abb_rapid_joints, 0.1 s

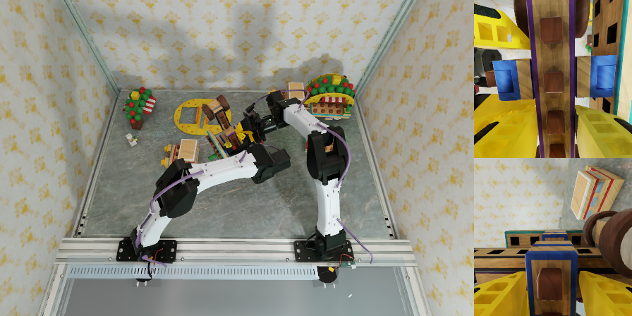R joints 18 127 103 -58 -79 7, 368 -13 178, -28 94 -19, 7 -18 -98, 49. L joints -60 123 106 -74 -75 74, 328 7 206, 86 44 -26, -50 84 -23, 31. Camera -165 3 954, 49 -1 -87, 0 -100 1
T_ROB_R: MoveAbsJ [17.6,126.9,102.5,-57.8,-79.0,6.9], vmax, fine, tool0;
T_ROB_R: g_MoveTo 49.3;
T_ROB_L: MoveAbsJ [-59.9,123.5,105.8,-73.9,-74.7,74.5], vmax, fine, tool0;
T_ROB_L: g_MoveTo 31.2;

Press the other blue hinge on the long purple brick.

T_ROB_R: MoveAbsJ [16.9,127.4,103.0,-58.3,-78.6,6.1], vmax, fine, tool0;
T_ROB_R: g_MoveTo 49.7;
T_ROB_L: g_MoveTo 0.0;
